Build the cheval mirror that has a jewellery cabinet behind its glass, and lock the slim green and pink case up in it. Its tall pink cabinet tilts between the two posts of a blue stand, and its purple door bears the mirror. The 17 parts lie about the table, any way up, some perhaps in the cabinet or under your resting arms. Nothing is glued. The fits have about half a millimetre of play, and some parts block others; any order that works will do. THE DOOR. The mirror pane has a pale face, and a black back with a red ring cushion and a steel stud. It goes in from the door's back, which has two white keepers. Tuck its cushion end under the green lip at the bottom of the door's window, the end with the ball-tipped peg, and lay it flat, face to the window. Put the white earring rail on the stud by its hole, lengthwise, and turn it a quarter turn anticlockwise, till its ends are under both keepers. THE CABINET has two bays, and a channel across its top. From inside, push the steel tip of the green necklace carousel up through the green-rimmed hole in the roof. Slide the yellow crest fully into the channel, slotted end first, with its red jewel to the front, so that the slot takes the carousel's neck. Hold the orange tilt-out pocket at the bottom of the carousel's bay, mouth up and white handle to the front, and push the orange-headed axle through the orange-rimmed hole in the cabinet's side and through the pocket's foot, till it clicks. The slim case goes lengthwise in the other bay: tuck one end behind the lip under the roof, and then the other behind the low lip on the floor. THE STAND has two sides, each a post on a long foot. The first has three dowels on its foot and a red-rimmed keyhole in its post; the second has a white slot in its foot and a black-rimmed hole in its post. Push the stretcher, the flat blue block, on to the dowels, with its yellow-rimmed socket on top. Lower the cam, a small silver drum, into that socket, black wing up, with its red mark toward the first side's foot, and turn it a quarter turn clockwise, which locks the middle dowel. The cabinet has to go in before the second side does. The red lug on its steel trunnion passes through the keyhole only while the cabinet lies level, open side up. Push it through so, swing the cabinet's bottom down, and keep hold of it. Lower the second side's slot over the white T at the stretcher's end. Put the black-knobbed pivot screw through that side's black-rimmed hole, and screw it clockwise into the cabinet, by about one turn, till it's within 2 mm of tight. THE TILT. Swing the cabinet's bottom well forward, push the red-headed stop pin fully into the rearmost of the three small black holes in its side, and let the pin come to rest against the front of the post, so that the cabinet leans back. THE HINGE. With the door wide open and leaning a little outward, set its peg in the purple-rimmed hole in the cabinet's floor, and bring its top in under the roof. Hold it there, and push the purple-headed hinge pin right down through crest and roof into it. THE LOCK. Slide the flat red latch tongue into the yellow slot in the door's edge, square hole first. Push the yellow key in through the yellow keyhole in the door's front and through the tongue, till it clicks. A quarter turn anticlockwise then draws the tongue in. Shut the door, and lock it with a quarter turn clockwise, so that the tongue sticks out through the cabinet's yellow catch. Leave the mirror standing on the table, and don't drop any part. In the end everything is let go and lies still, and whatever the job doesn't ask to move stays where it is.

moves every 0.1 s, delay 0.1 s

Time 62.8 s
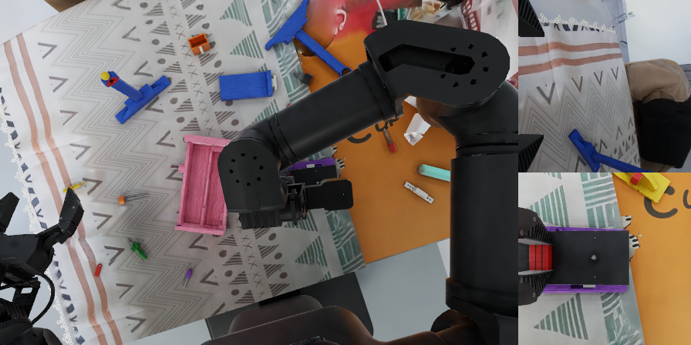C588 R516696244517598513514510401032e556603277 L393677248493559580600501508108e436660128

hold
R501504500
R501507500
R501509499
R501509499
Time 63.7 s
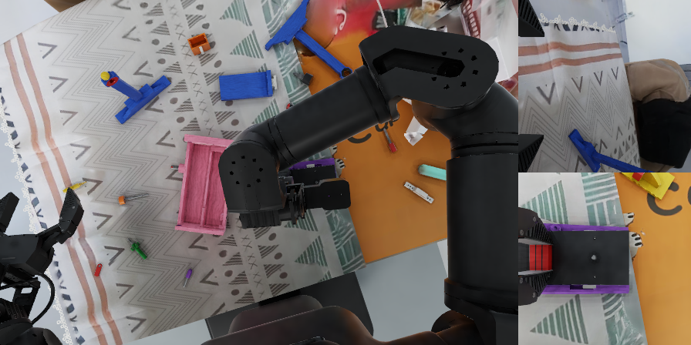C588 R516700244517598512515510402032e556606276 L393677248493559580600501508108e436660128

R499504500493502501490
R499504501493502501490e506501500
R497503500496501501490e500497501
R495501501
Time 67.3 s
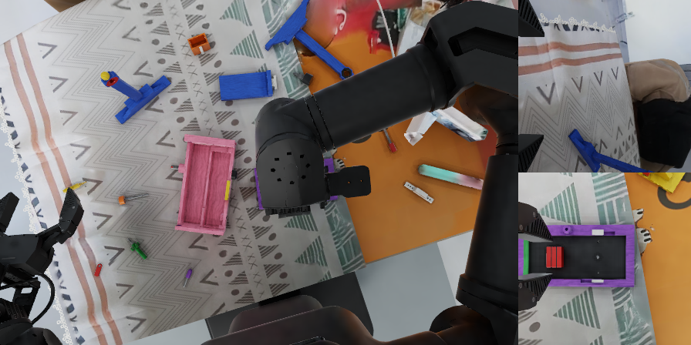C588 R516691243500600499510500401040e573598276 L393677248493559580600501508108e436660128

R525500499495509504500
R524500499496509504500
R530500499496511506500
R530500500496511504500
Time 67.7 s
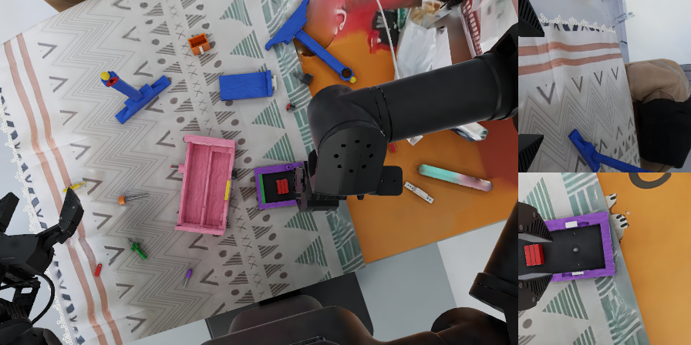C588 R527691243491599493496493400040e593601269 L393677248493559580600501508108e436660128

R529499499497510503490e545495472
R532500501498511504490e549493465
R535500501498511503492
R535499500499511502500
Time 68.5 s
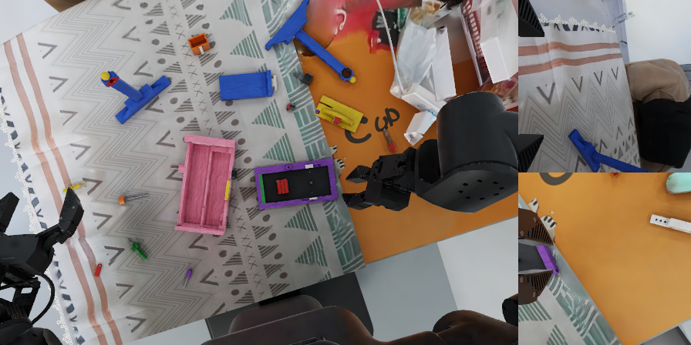C588 R554691243483598492469487406031e627596238 L393677248493559580600501508108e436660128

R536499499501509499500
R536500499501508497500
R537500498501508496500
R536500497502507496500
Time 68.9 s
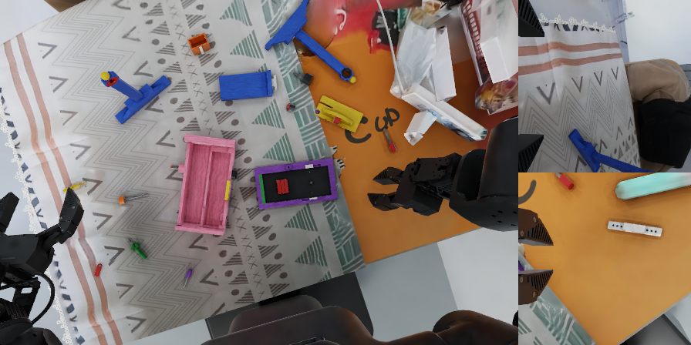C588 R568691243485599496458490410031e634592221 L393677248493559580600501508108e436660128

R536499496502507496500e506480464
R536499495501506495500e503476470
R536500495500505494500
R522500496500504496500
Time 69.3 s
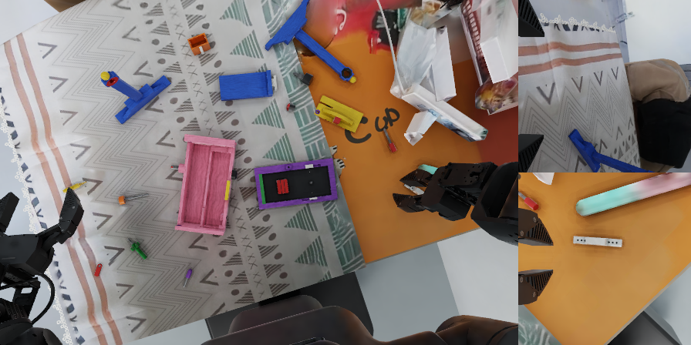C588 R582691242491600499450494413031e636586209 L393677248493559580600501508108e436660128

R518499497501503497500
R518499497500502497500e498484490
R517499496500503496500e498483494
R516499497500502496500
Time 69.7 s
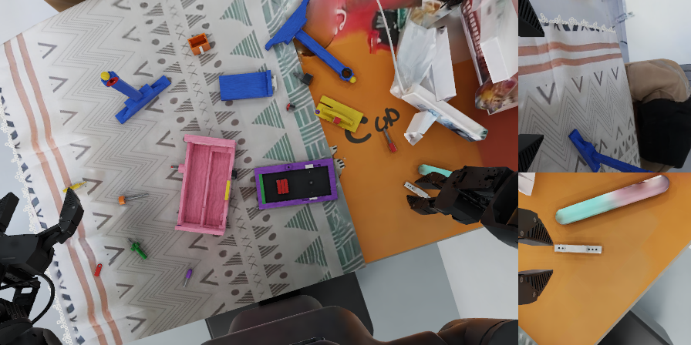C588 R588691241495600500447497415031e636582205 L393677248493559580600501508108e436660128

R513499498
R511499499500501498500
R509499498
R508499499500502498500e498489499
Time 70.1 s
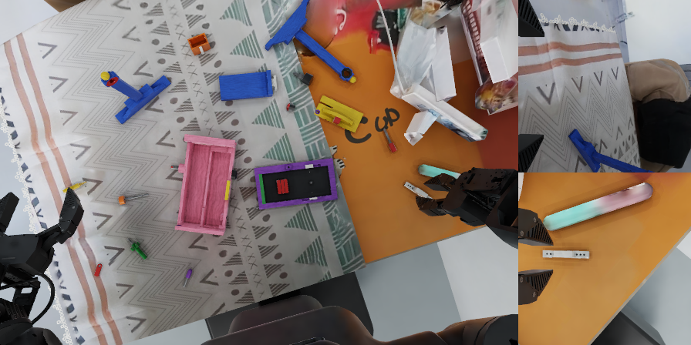C588 R592691240498600499446498416031e636578203 L393677248493559580600501508108e436660128

R508499499e497487499
R510499499500501498500
R508499499
R504499500
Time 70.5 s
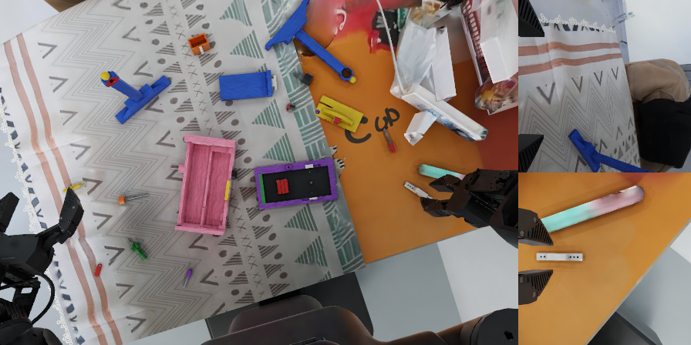C588 R595690240500600500445500416031e635576203 L393677248493559580600501508108e436660128

hold
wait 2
R501513501
R500527501
R499529497499501499495
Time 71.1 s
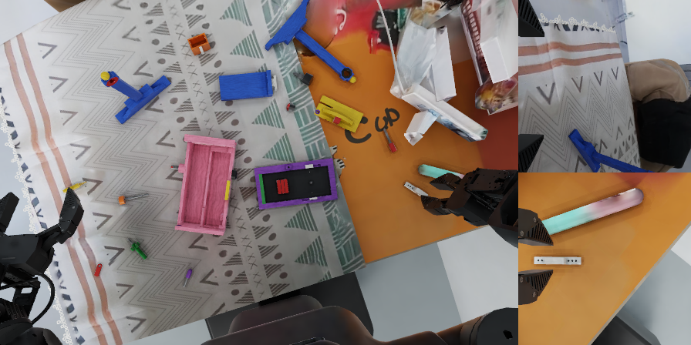C588 R595695241500600501445501416031e635577205 L393677248493559580600501508108e436660128

R500524496498501499495
R499518497
R500515498e499502512
R500509498e499499508
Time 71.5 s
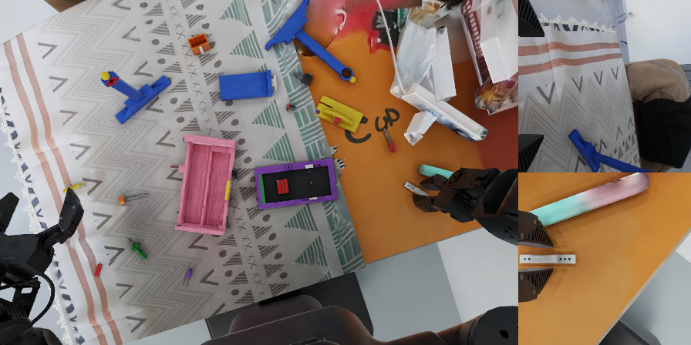C588 R595703240501600500444501417026e636581211 L393677248493559580600501508108e436660128

R501503498
R501501500500500500473
R500501500500500500474
R500500500500500500482
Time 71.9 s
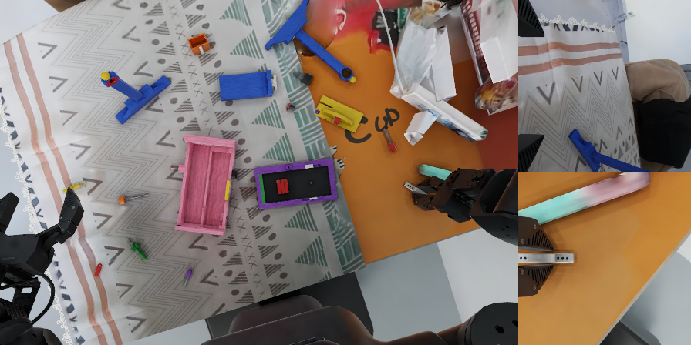C588 R595704240501600500445500417010e635581212 L393677248493559580600501508108e436660128

R501500499500500500490
R501500499500500500490
R501500499500500500490
R500492499
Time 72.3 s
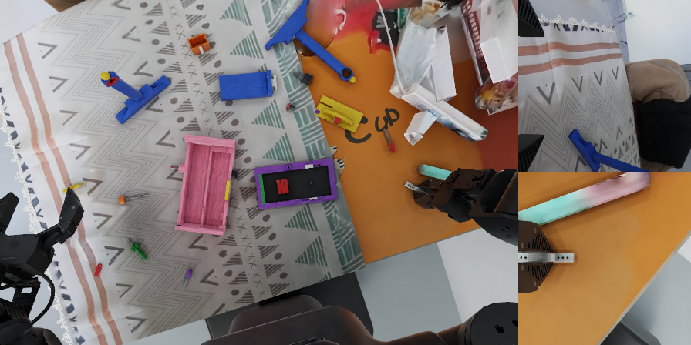C588 R595704240501600500445500417010e635580211 L393677248493559580600501508108e436660128

R500483499
R500478501
R501478502
R501487502
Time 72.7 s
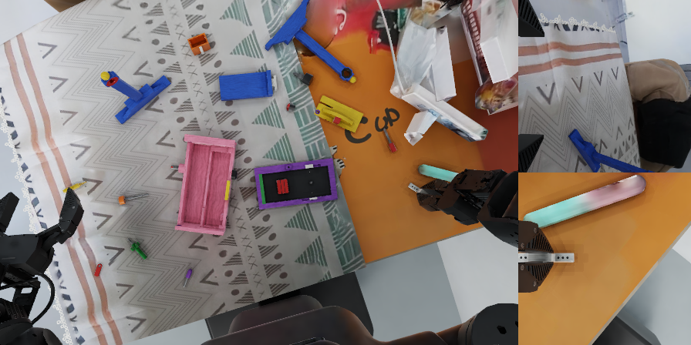C588 R595696239500600499445500417010e635578208 L393677248493559580600501508108e436660128

R501495502
hold
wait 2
L515497503501505499500
L530495506502510498500
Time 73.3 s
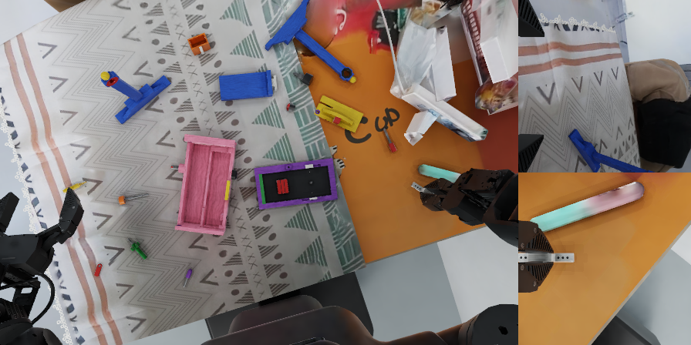C588 R595695240501600500445500417010e635576207 L395676249495559581600501505108e435659128

L537494507502512497500
L524497504501508498500
L524497504501508498494e491493493
L532498505502511498494e488491492
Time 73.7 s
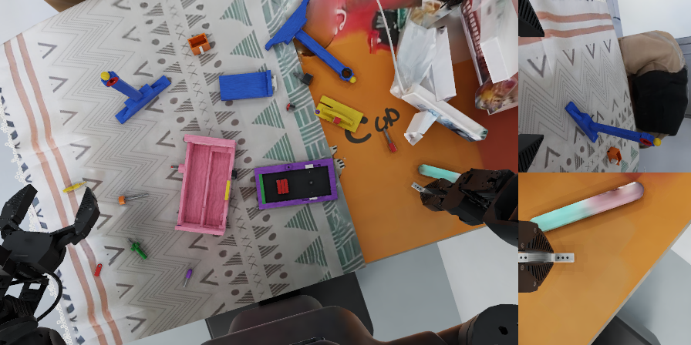C588 R595695240501600500445500417010e635576207 L407674251509556582600497491107e434658126

L535499505502512498495
L524501502500508498500
L524500502500508499474
L533499503501511499475
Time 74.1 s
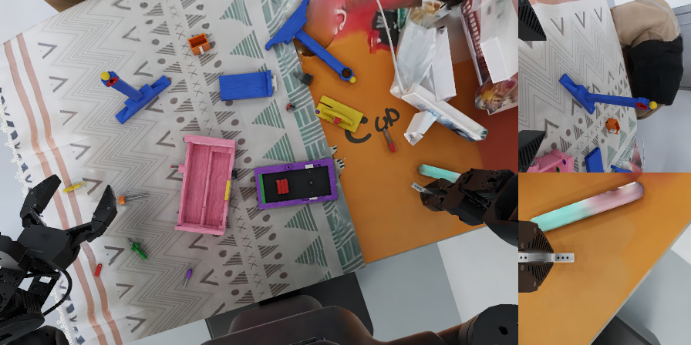C588 R595695240501600500445500417010e635576207 L418673253521555581597496478099e430656124

L539500504501513498479
L524501502501508499491
L524501501501508500474
L532502501500512500475
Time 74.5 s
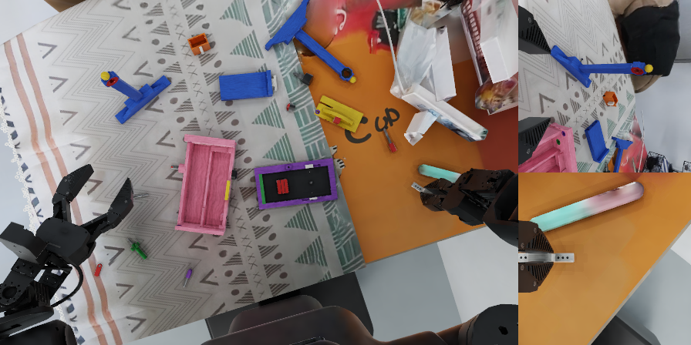C588 R595695240501600500445500417010e635576207 L430673254532553578593496465072e427655125

L539501501500514499481
L523500501501508499493
L523502500501508500494
L531504500500511501495e482495506
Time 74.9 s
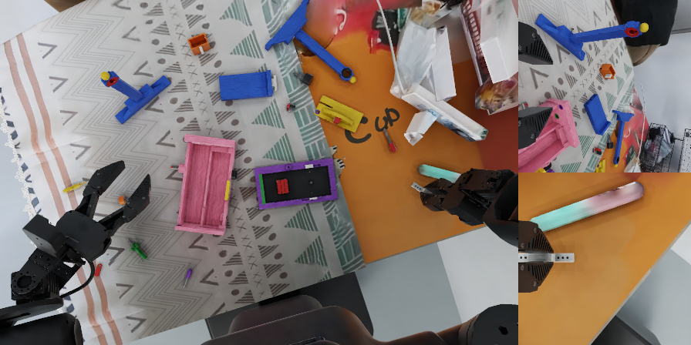C588 R595695240501600500445500417010e635576207 L442674254544552573587496451052e422654126

L539503499500513500500e479496510
L537503499500513501500
L537504498500514501500
L536504498500514501500
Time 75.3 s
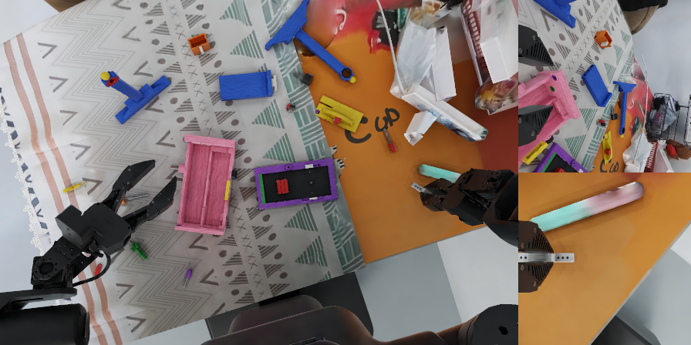C588 R595695240501600500445500417010e635576207 L457675254556553563576497435049e415652131

L537506497500513502500
L537506497500513502500
L536505497500513502500
L534507496499513503500
